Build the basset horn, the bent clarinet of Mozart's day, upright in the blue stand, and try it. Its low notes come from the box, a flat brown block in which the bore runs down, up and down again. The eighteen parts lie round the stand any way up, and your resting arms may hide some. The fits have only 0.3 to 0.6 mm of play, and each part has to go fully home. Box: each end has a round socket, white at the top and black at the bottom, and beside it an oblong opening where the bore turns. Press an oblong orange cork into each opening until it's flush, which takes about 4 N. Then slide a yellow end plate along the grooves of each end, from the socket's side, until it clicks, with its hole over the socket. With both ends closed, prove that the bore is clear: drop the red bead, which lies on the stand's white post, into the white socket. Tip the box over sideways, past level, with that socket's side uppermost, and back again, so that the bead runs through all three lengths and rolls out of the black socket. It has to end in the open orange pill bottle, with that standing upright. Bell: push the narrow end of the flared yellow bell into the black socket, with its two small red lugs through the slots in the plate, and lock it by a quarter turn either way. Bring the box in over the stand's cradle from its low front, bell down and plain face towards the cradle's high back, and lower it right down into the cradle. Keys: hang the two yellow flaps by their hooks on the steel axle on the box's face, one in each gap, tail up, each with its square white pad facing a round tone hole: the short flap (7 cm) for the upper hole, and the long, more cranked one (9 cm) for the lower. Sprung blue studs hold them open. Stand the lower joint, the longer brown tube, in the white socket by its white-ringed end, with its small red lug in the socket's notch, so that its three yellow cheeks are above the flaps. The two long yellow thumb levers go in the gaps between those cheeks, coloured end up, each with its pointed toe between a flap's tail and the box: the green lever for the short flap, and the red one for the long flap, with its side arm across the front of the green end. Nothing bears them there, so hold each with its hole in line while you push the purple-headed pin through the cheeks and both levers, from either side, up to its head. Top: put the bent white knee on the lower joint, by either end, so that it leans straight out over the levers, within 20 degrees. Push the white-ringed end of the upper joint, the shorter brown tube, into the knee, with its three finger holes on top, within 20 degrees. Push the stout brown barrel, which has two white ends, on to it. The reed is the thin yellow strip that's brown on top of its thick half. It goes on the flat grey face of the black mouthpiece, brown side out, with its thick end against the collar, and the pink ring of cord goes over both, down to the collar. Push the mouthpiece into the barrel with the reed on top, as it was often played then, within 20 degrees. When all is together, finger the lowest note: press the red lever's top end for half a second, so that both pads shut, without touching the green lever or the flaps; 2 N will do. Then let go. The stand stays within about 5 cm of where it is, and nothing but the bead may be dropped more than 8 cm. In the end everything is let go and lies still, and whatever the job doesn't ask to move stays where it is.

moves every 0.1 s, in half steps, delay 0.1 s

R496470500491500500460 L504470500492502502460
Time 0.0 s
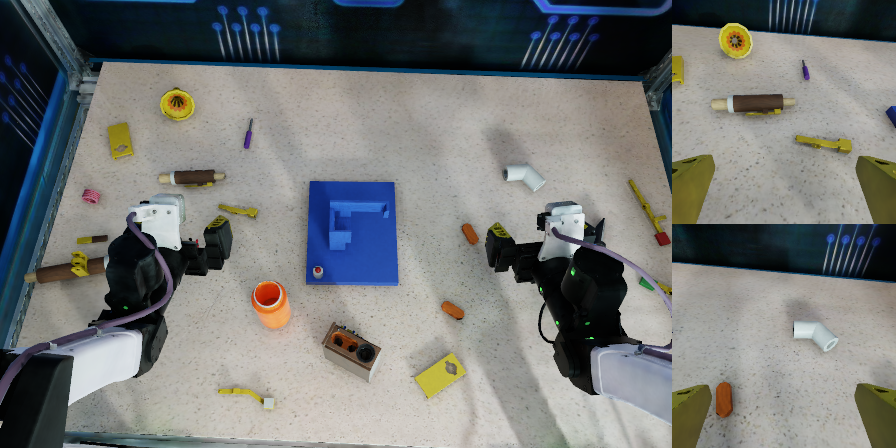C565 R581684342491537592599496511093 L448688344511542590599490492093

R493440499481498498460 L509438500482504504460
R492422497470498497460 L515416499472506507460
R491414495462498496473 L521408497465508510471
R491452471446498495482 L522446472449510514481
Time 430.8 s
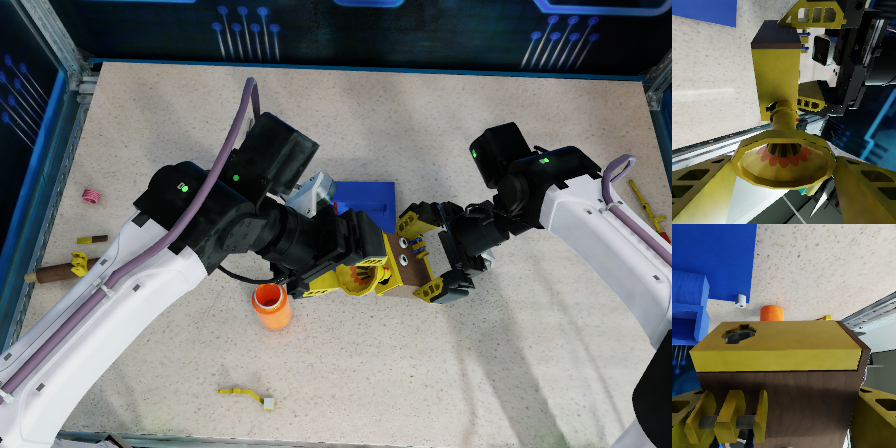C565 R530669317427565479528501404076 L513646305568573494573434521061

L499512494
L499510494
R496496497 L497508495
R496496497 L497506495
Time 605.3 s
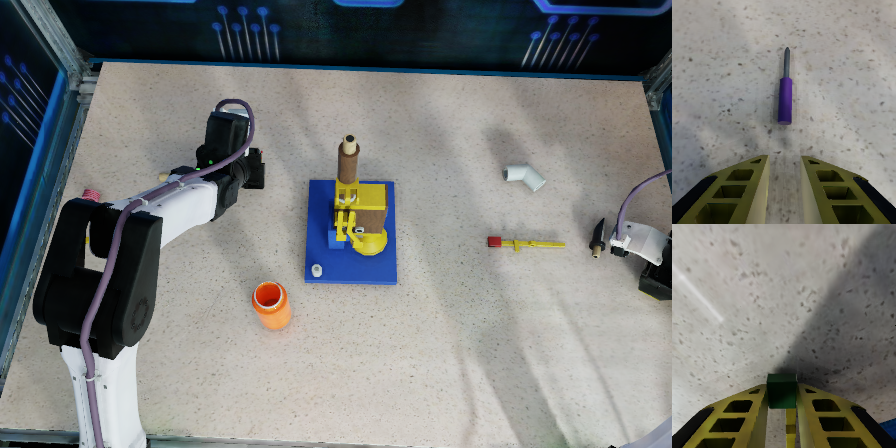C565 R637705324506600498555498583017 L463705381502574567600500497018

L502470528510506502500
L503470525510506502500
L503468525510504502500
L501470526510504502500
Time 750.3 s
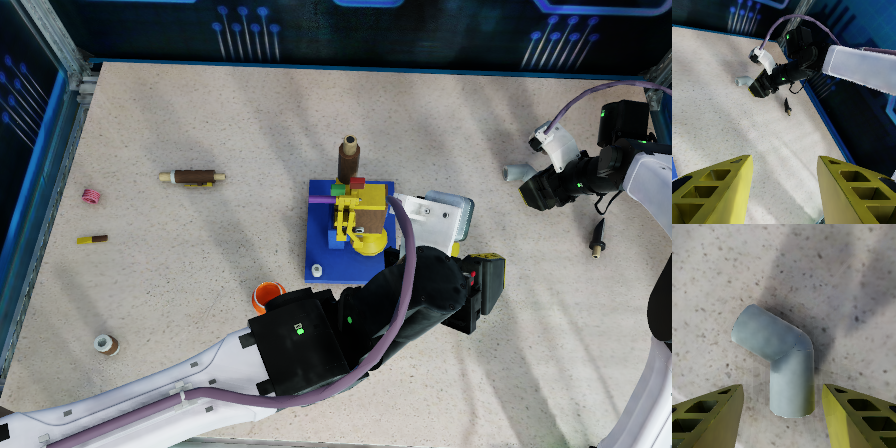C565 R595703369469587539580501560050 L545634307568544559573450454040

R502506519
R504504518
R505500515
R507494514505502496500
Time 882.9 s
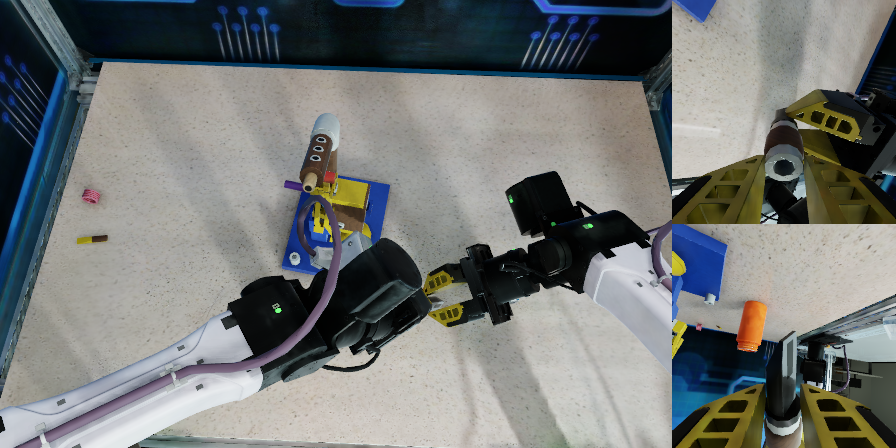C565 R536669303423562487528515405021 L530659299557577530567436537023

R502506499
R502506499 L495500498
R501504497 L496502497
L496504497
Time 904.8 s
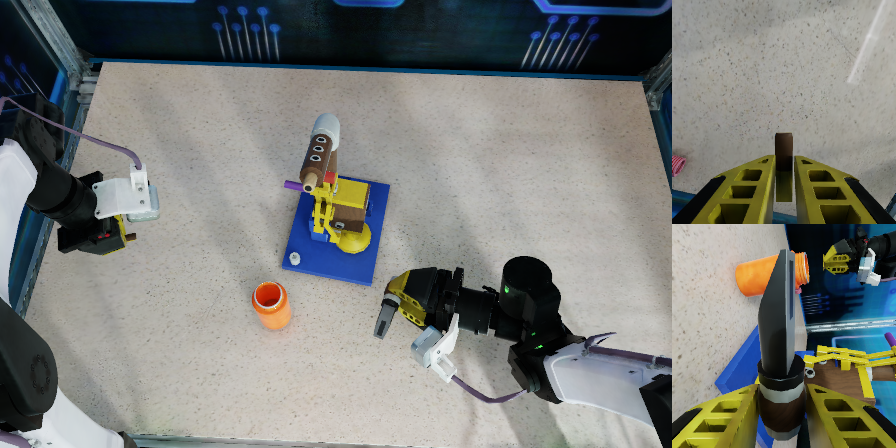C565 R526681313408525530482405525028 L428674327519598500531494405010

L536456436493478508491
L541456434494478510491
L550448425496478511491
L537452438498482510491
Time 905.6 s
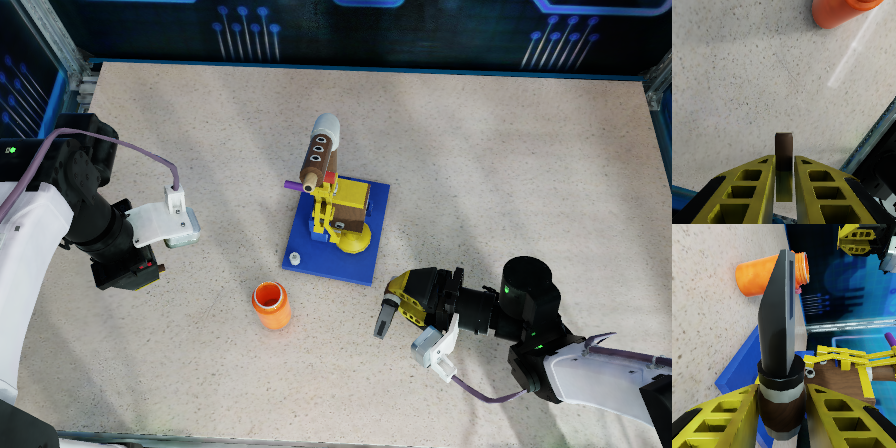C565 R526681313408525530482405525028 L444666311513599495546490412010

L534468441503478510491
L538472442501476511491
L552474433502476513491
L536476445503480510491
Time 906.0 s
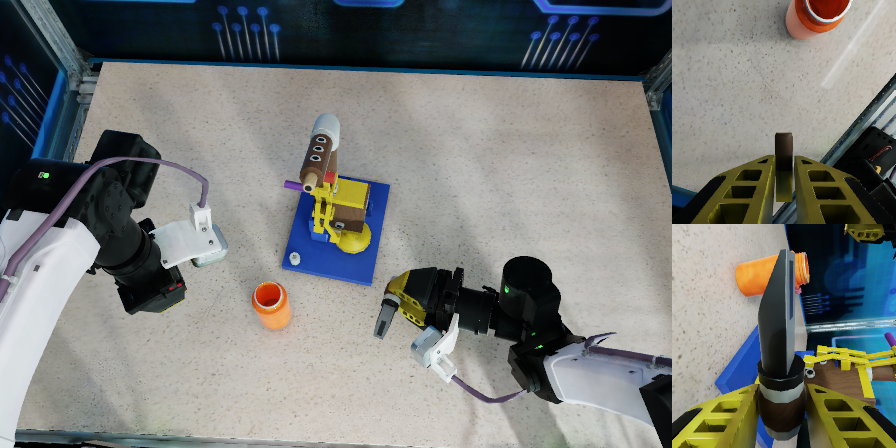C565 R526681313408525530482405525028 L453664303510599495552491415010

L533476449504476509491
L537480449507474510491
L553480444507476510491
L536480456508480507491
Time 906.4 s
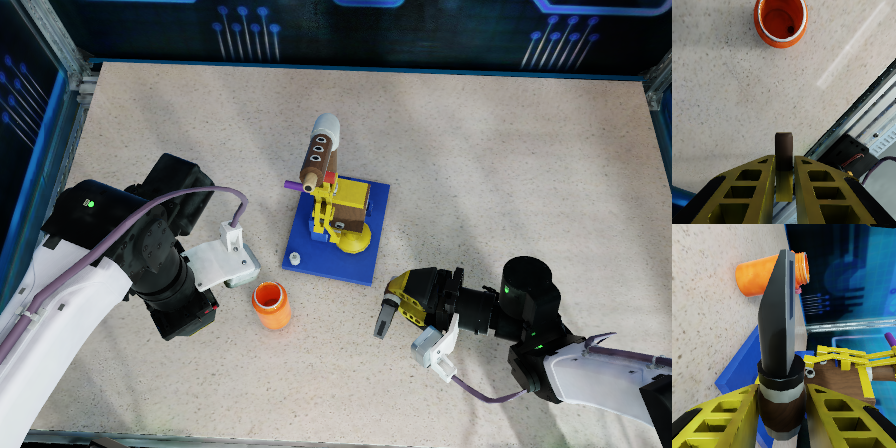C565 R526681313408525530482405525028 L463662295506600495556492418010

L534478464510474506491
L540478468512472506491
L557474462513472505491
L542474473513476500491
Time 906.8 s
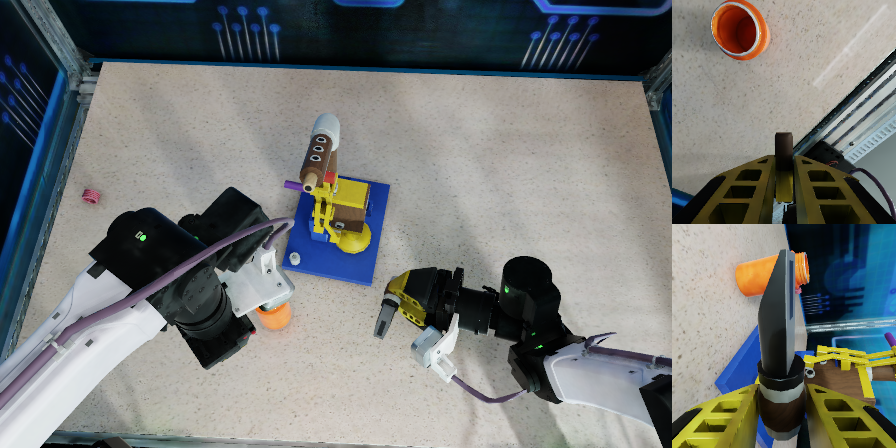C565 R526681313408525530482405525028 L473662288502600495561495421010

L548470493515472499491
L558466505517468498491
L578464509519468498491
L557470508514474498491
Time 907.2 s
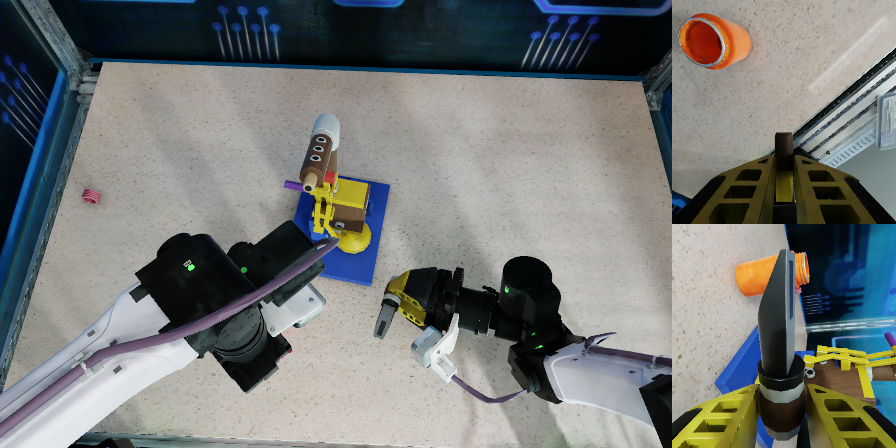C565 R526681313408525530482405525028 L482661283501600498568498427010

L557472521515472495491
L562474532515472495491
L579472540517470494491
L561476530515478495491
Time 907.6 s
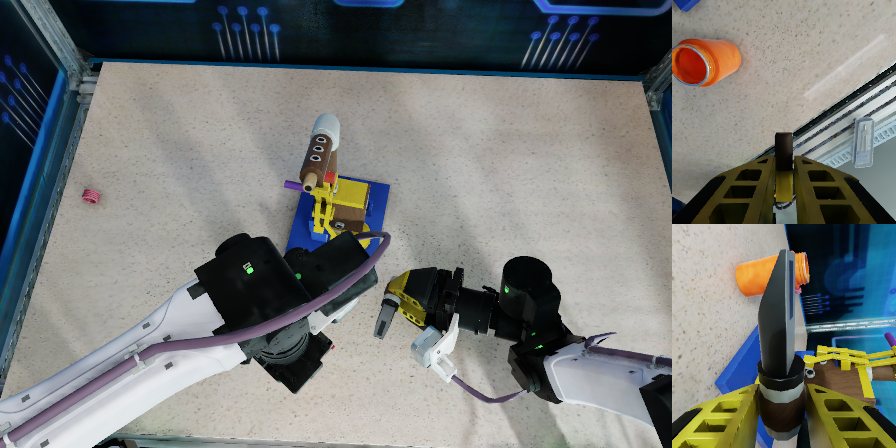C565 R526681313408525530482405525028 L493660284500600500576500435010

L558480538514478493491
L561484548516476492491
L580486559516476492491
L560488547514482493491
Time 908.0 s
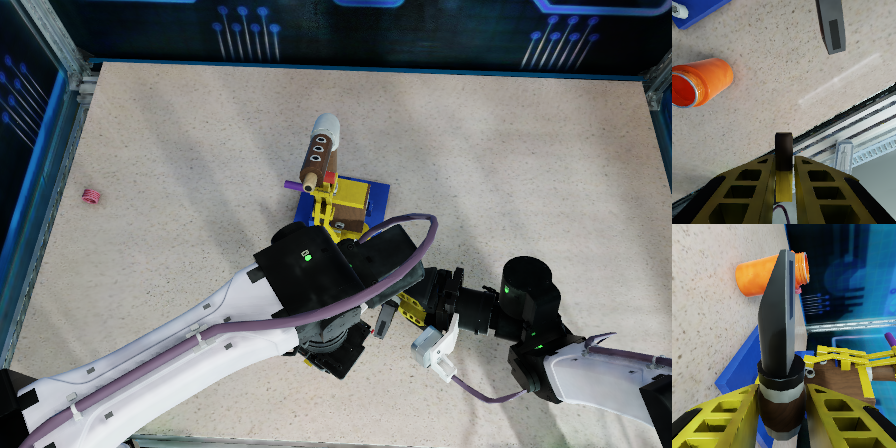C565 R526681313408525530482405525028 L503661288499600501582501443010

L560492547514482493491
L561494548516480492491
L576498557515478490491
L559498545514484493491
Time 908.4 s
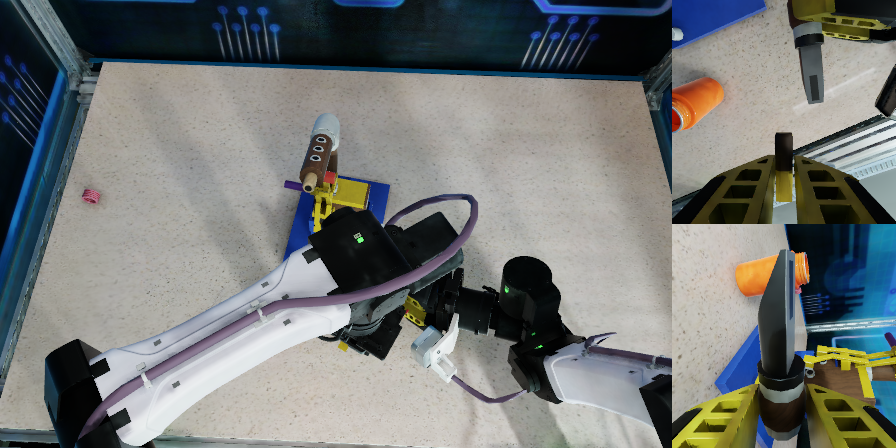C565 R526681313408525530482405525028 L513664293499600502587502450010

L550504540514484493491
L544502536515486490491
L547502537515488490491
L545502538515488490491
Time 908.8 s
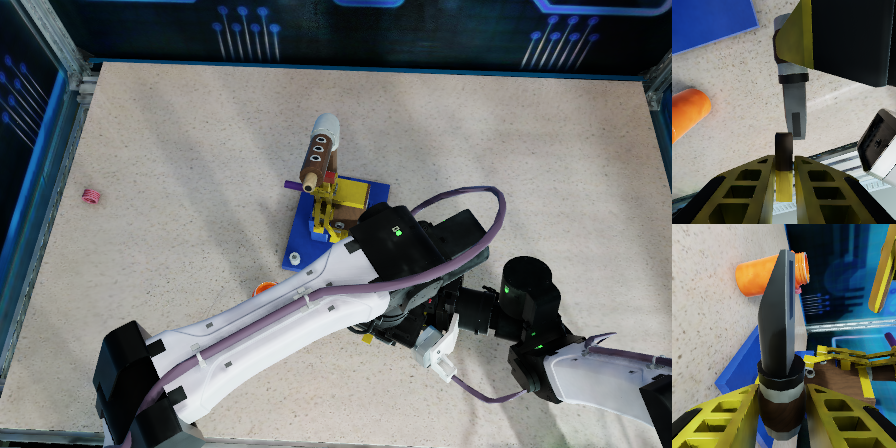C565 R526681313408525530482405525028 L519668296498600502590503457010

L539494535515492490491
L526494527515494490491
L519492522515496490491
L514496520514498491491
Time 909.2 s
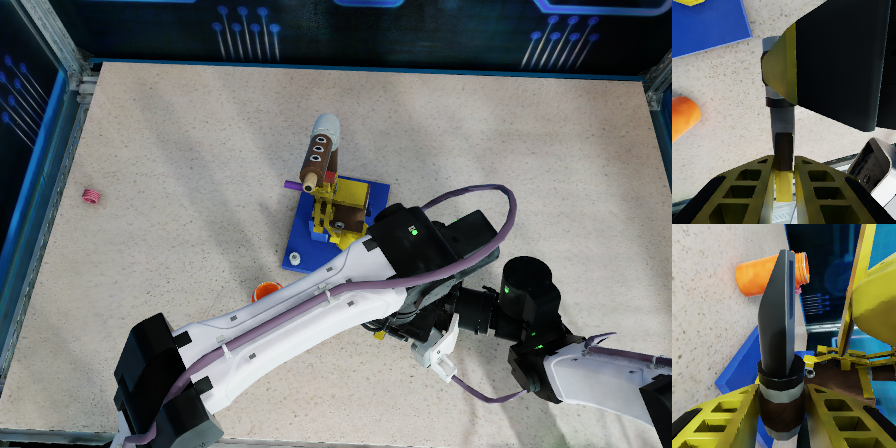C565 R526681313408525530482405525028 L523671298498600503592503460010

L508502516513498494491
L505502515513500494491
L505498515513500494491
L508490516514500491491
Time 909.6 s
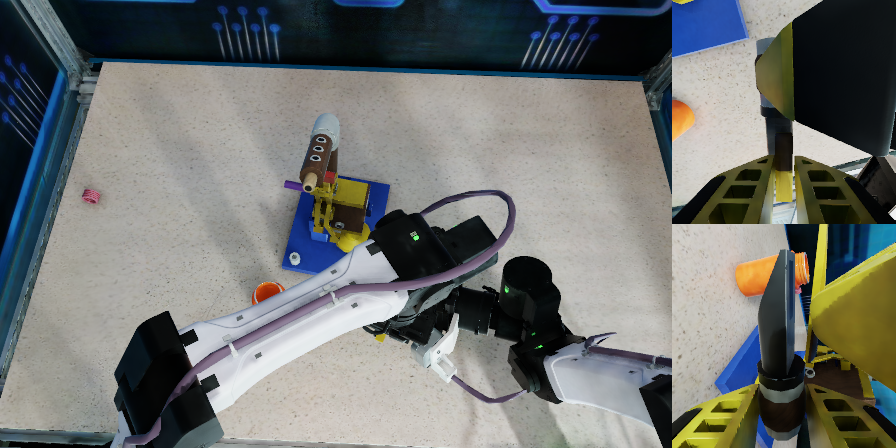C565 R526681313408525530482405525028 L523675298498600503592503460010

L508482516515500490491
L508476516514500491491
L506472517514500491491
R499496503 L506470517514498491491
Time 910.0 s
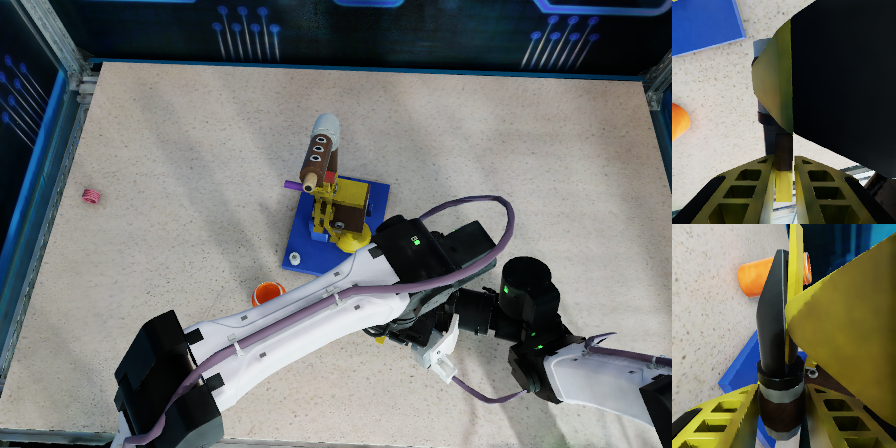C565 R526682312408526530482405526028 L523677298498600503592503460010

R499496503 L506470517514498491491
R499496503 L504470513512500492491
R499496503 L503472510510500493491
R499496503 L501478506506500495491
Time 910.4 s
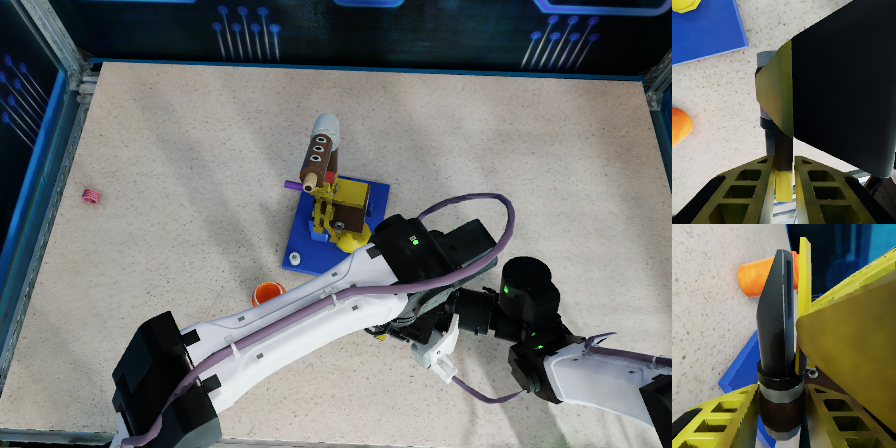C565 R526682312408526530482405526028 L524676299499600507592503461010

R499496503 L502488504
R499496503
R499496503
hold
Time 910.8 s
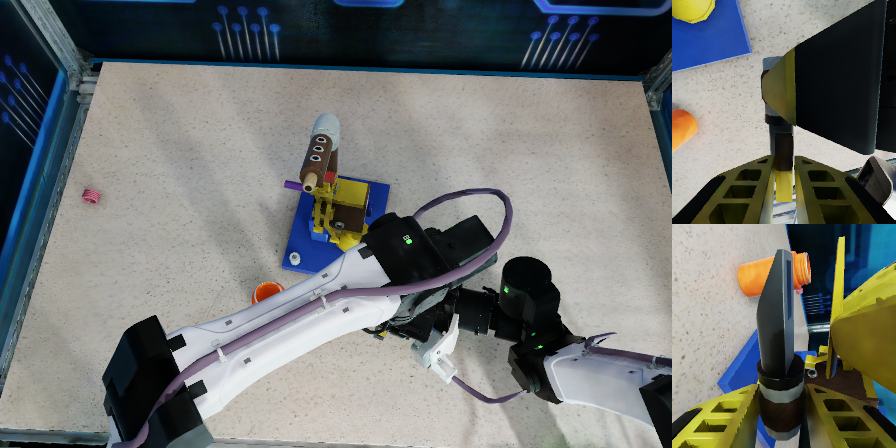C565 R526682312408526530482405526028 L524674300501600509592502461010

hold
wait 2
L499506498503498501491
L496508495
L492514493505496502491
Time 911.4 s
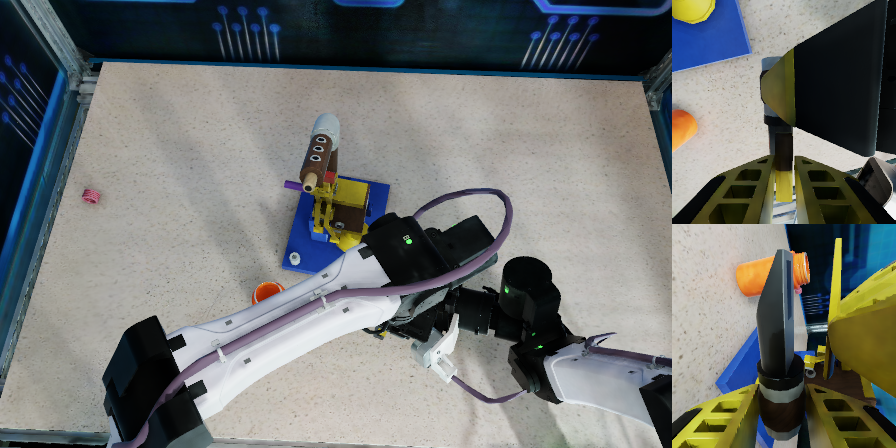C565 R526681312408525530482405525028 L524674300502600510592502461010

L487516491504496505491
L488512494504496505491
L493508499
L490508503
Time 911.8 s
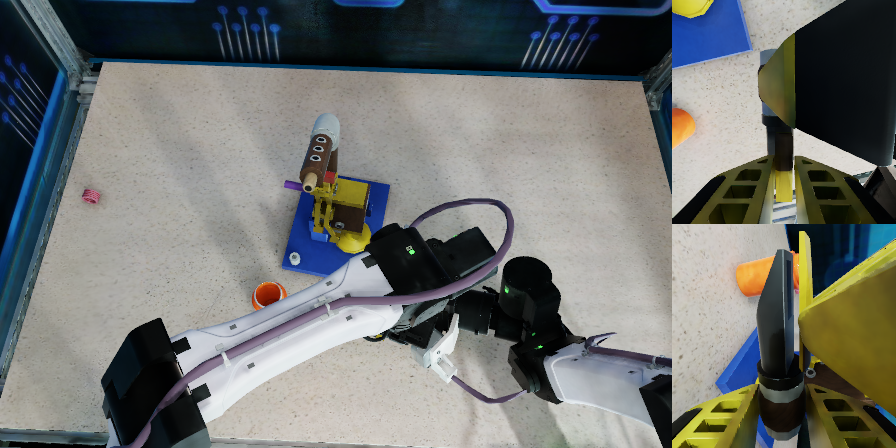C565 R526681312408525530482405525028 L524676299500599511592505462010

L487512502503496501491
L489508501
L490504503
L492502502
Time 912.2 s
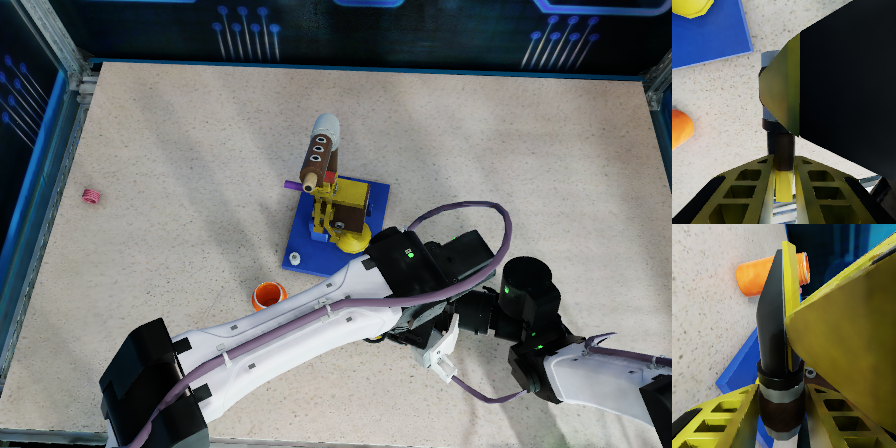C565 R526681312408525530482405525028 L523677299500599512593505463010

L489504501
L488502499
L488502499
L488502499
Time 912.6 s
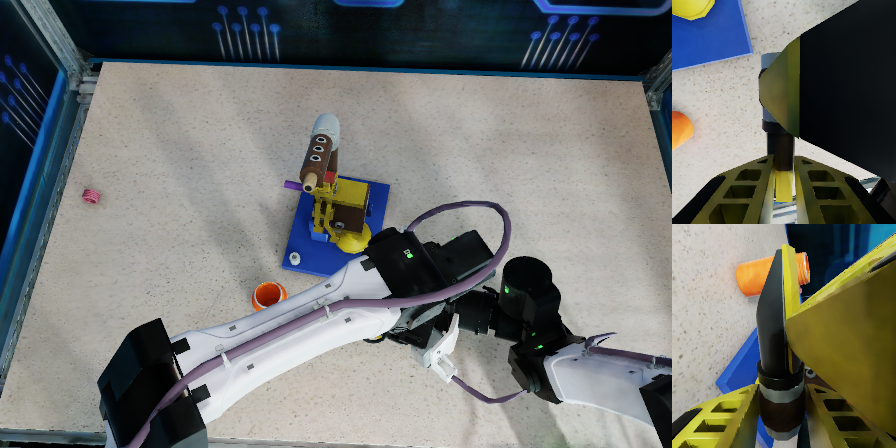C565 R526681313408525530482405525028 L523677299500599513593505463010

L493502499
L496502500
L496502500
L496502500
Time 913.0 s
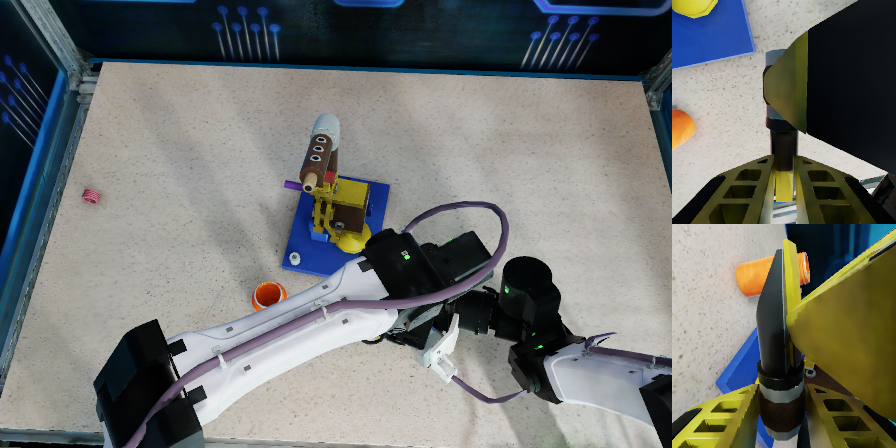C565 R526681313408525530482405525028 L523677299500599513593505463010

L497502499
L496502497
L497502499
L497502499
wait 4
L498504501
L500506504
L499506503
L501506502
L501506502
L501506502
L501506502
L501506502
L501504502
L501504502
L501506502
L501504502
L501504502
L501504502
L501504502
L502506504498502501491
L503506505
L503506505
L503506505
L503506505
L504506505
L504506503
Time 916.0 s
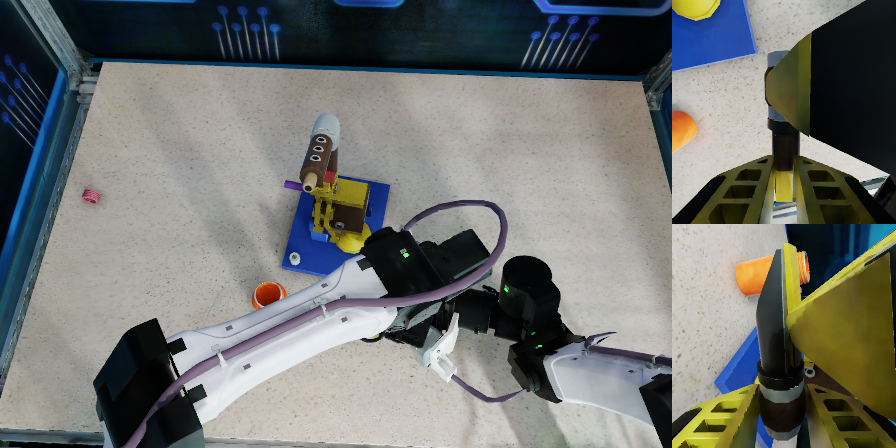C565 R526681313408525530482405525028 L523677300500599513593505463010

L503504501
L502504499
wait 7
L504502498
L504504498
L504504498
L504502498
L504502498
L504502498
L504502498
L504502498
L504502498
L504502498
hold
L504502498
hold
hold
hold
L505502497500502500491
L507504497
L506504495
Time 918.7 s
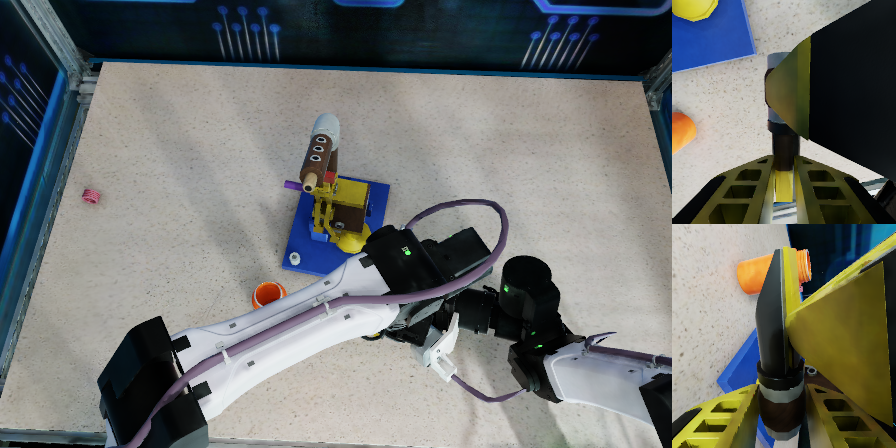C565 R527682313408526531481405525028 L523678300499599513593505463010

L505504497
L504504498
L504504498
L505504497
L505504497
L504504498
L504504498
L504504498
L505504497
L505504497
L505504497
L504504498
L505504497499504498491
L505504497
L506504495
L505504496
L503504496
L503504496
L503504496
L503504496
L501504497
L501504497
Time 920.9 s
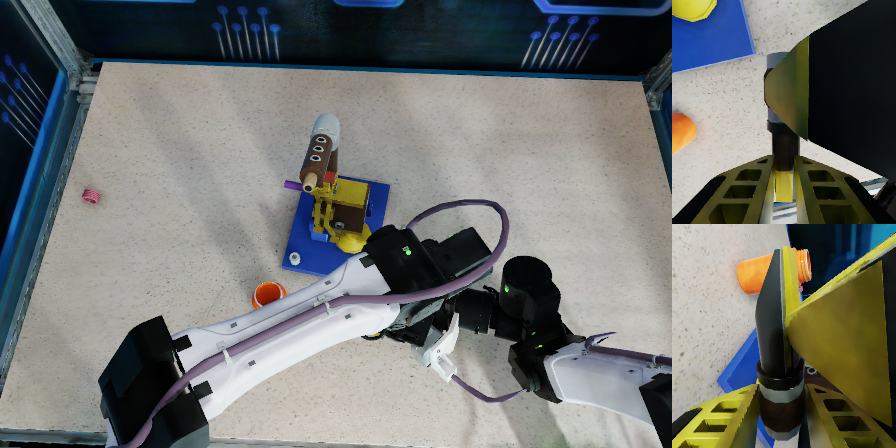C565 R527682313408526531482405525028 L523678300499599512592505462010

L501504497
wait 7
L502504499
L501504497
L501504497
L501504497
L501504497
L501504497
L501504497
L501504497
L501504497
L501504497
L501504497
L501504497
L501504497
L501504497
L501504497
L501504497
L503506496
L503506496
L503506496
L503506496
L503506496
L503504496
L503506496
L503506496
L503506496
L503506496
L503506496
L503504496
L501504497
L501506497
L500500496502502499491
L497494495
L498490492504502500491
L497488490504504500491
L496492491
L495496494
L495498494
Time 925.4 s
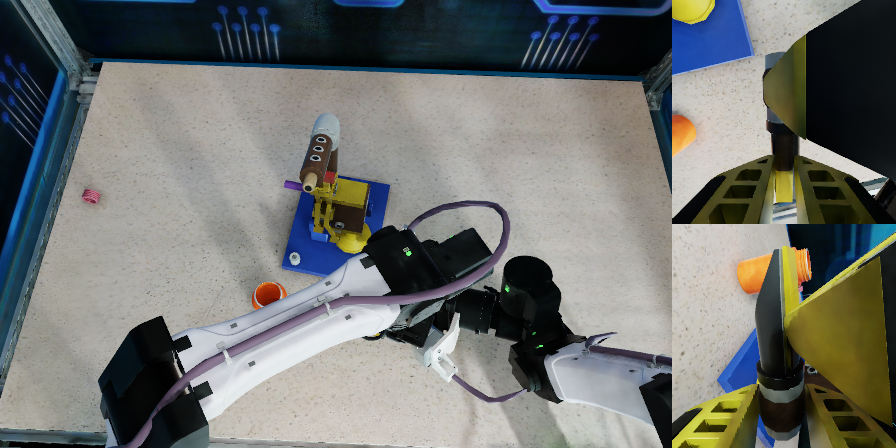C565 R527682313408526531482405526028 L523678300500599513592505461010

L495502494
L496502495
L496502495
L496502495
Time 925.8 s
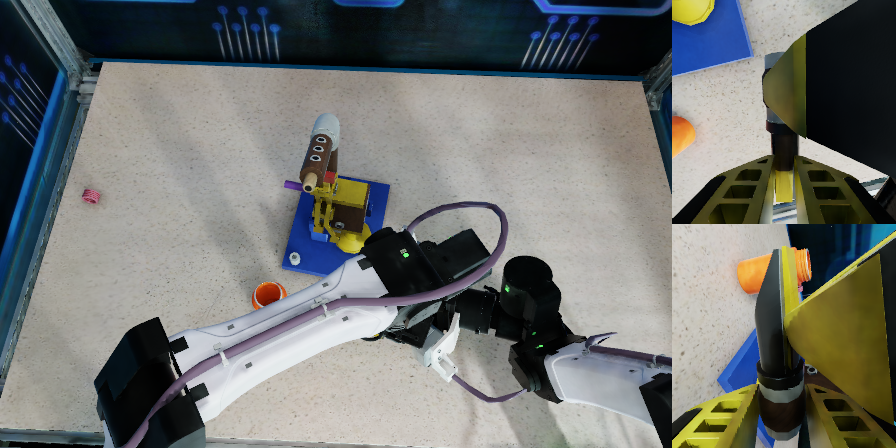C565 R527682313408526531482405525028 L523678300501599513592505460010

L496502495
L496502495
L496502495
L496502495
L496502495
L495502494
L496502495
L496502495
L496502495
L496502495
L496502495
L496502495
L498502496500500500514
L500502500500500500508
L499502498500500500506
hold
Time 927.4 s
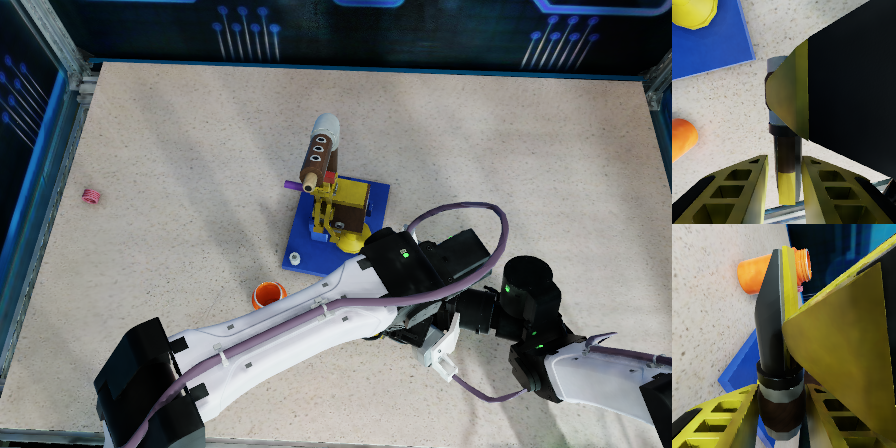C565 R527682313408526531482405526028 L523678301501599515591505460019

L498502496
L498502496
L498494496
L499486494
L499462494
L501438493
L501444493
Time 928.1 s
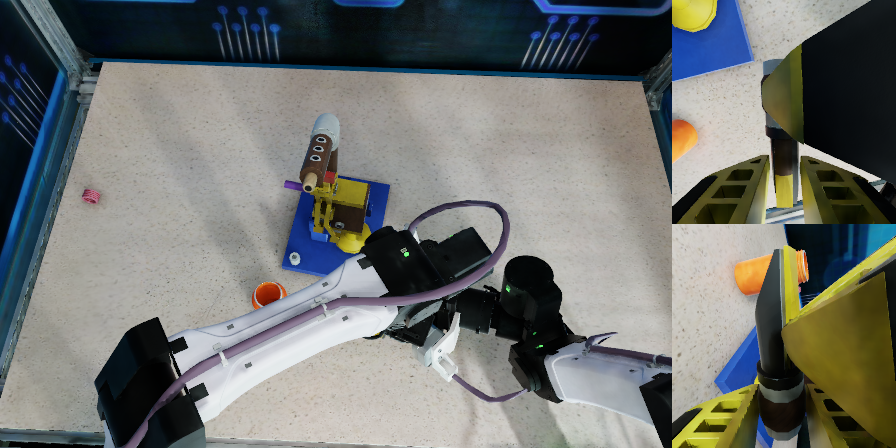C565 R527680313408524530483404524028 L524677301501599514591505459018

R504516500497504495490 L498454492
R507526501494506492490 L498462492
R507528501493506490490 L501464493
R507528501491506491490 L501464493
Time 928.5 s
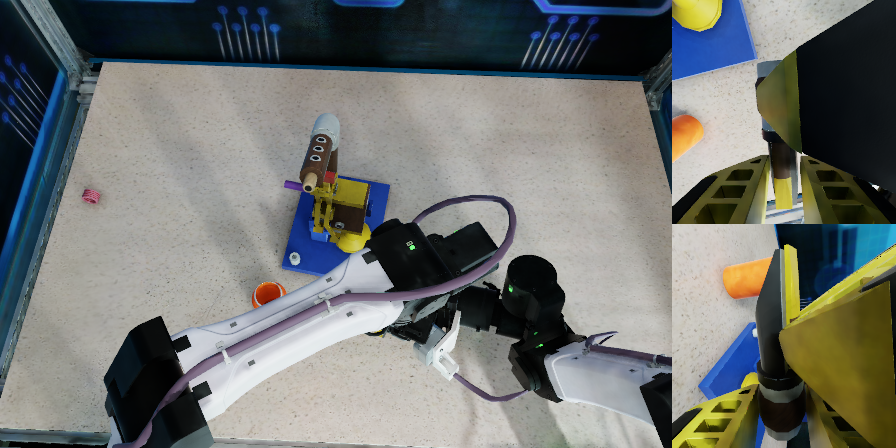C565 R526678313407521529485403521028 L523675301499599513591507459018

R507528501491506491490 L501464493
R507528501491506491490 L502466495
R507528501491504491490 L499472494
R506524499494504492490 L492480497
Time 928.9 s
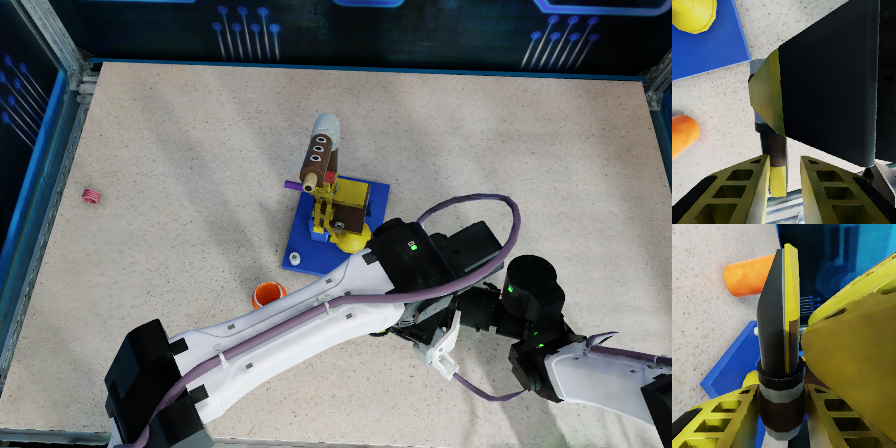C565 R526679313407522530484404522028 L525673300501599513591504458018

R504516498496502495490 L488486499
R502510499 L492488502
R501506497 L495488503
R501504497 L497488504
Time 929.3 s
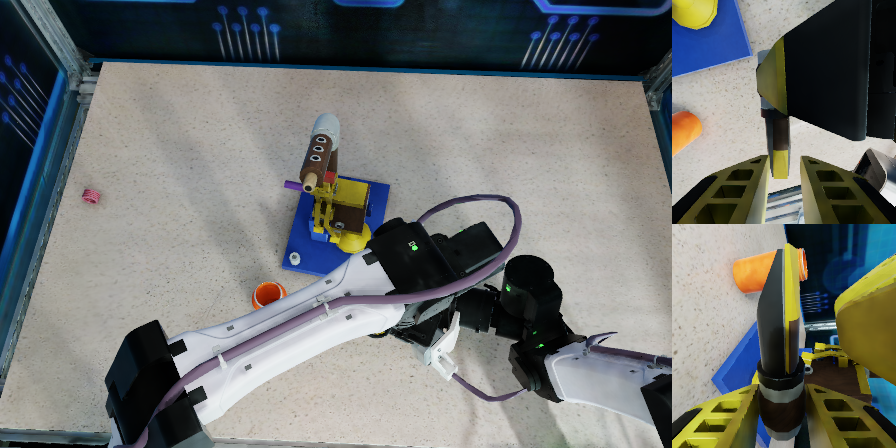C565 R527681313408525531482405524028 L524672299500599512591505458018

R501504497 L497488504
R501504497 L497488504
R501504497 L497492504
R501504497 L497496504
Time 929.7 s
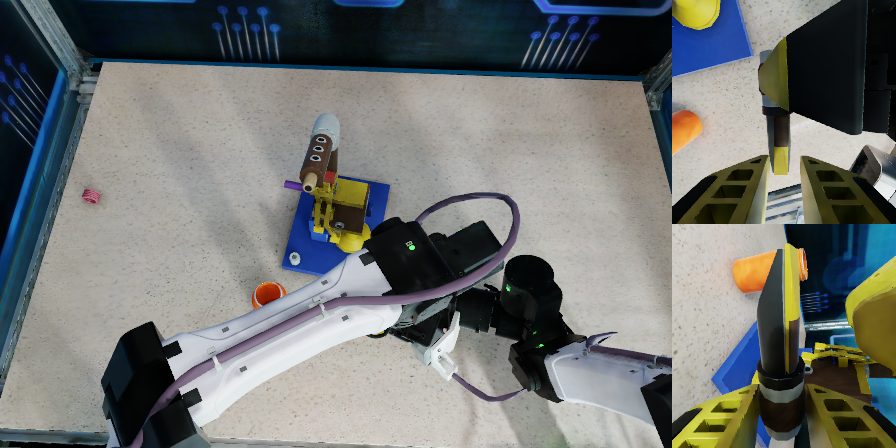C565 R527681313408525531482405524028 L524671299501599513591504459018

R501504497
R501504497
R501504497
R501504497
R501504497
R501504497
R501504497
R501504497
R499502498
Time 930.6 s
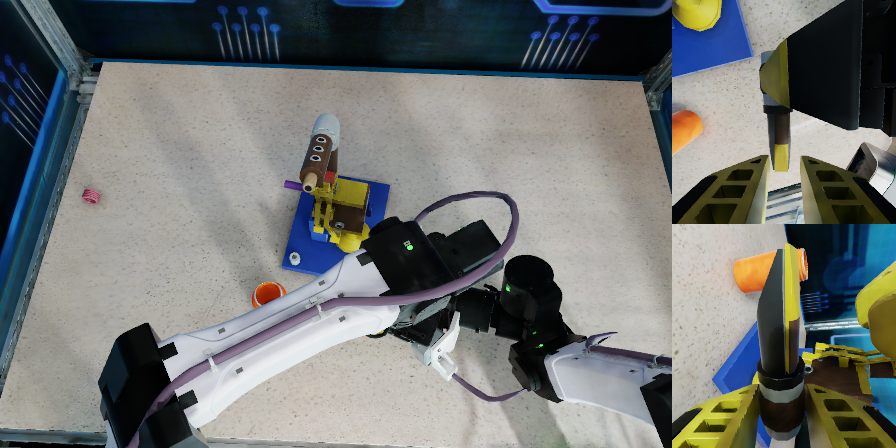C565 R527681313408525531482405524028 L524670299502599513591504459018

hold
hold
hold
L489472487500504500531
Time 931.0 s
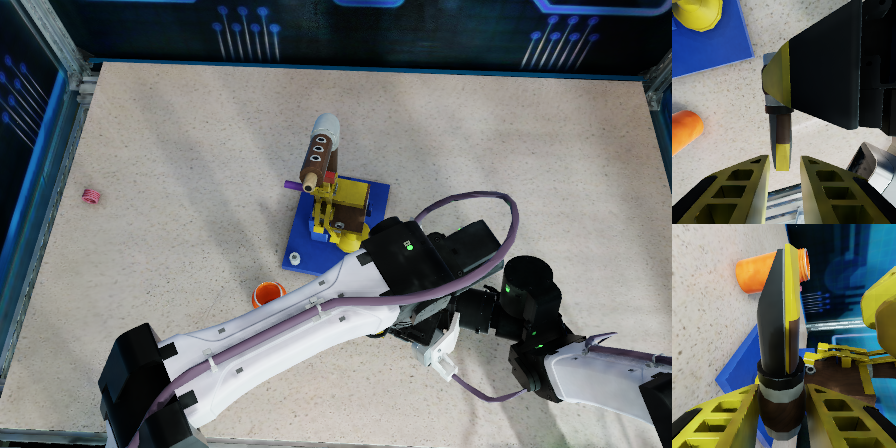C565 R527681313408525531482405525028 L524670299502599514591504459018

L479442475497508499531
L450420451498510496516
L428406433501514493500
L414424428498514492500
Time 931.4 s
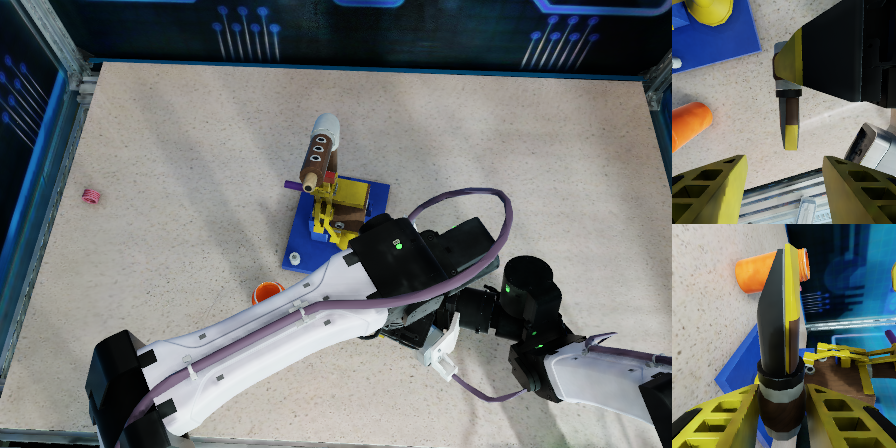C565 R527681313408525531482405525028 L520663297503599514591503459048

L409458431496514497500
L418488444494514501500
L450510462493512503500
L451514481494506496500
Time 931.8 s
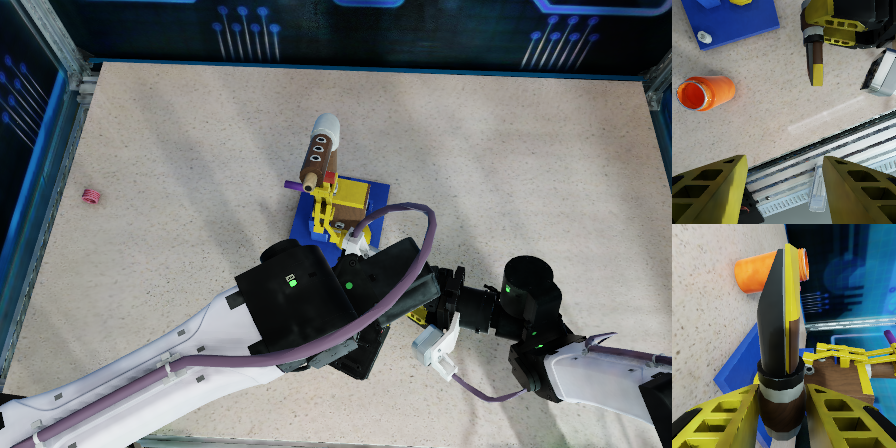C565 R527681313408525531482405524028 L505653288508598517590500456048

L442516495496502491500
L428516502495500485500
L435510527502494477500
L450512544505492473500
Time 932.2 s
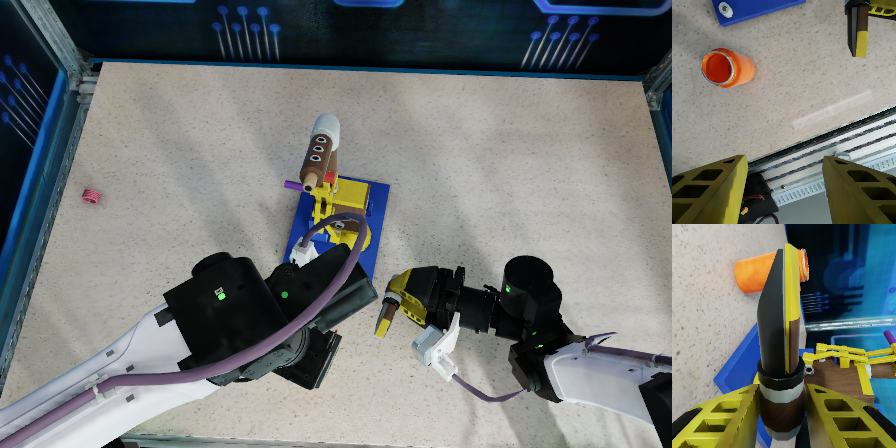C565 R527681313408525531482405524028 L492654286508598516591499459048

L462520554507490472500
L489518541505498478500
L491518546507500477500
L488518554508498476500
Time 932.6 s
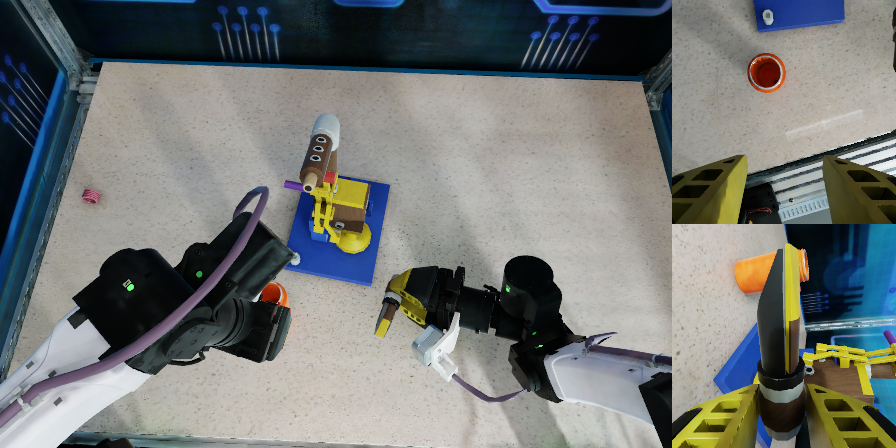C565 R527681313408525531482405524028 L480656293514597521595493469048

L472524567511494477500
L488516553510498480500
L491516551513502481500
L485520556515502481500
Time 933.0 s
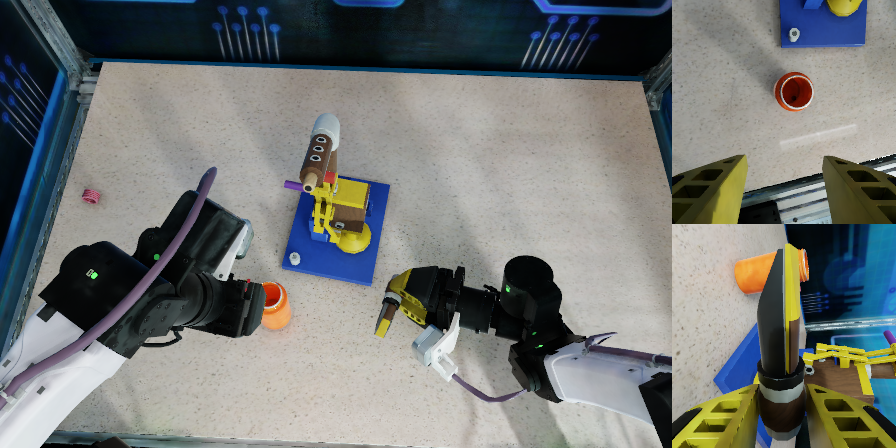C565 R527681313408525531482405524028 L473660300517595525597489477048

L469526564517498481500
L481518553516502483500
L484516554519504484500
L479516557520504486500
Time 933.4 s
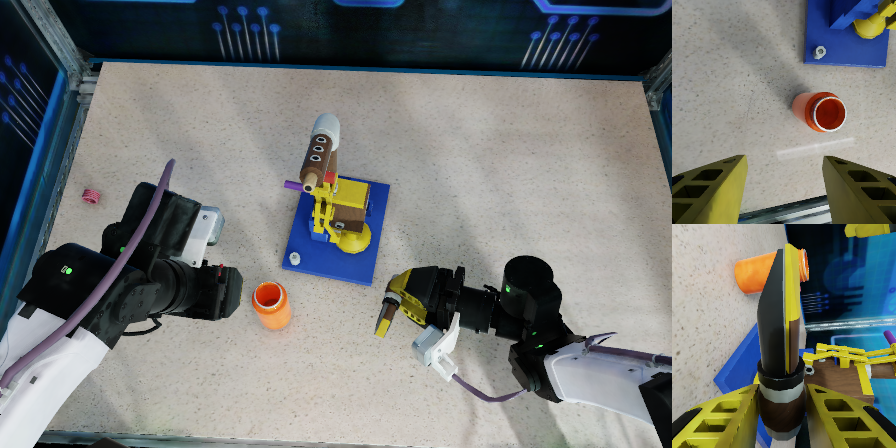C565 R527681313408525531482405524028 L465664306519593530598486484048

L461524563521500488500
L476516552519502489500
L477516549520506490500
L469518551522506491500
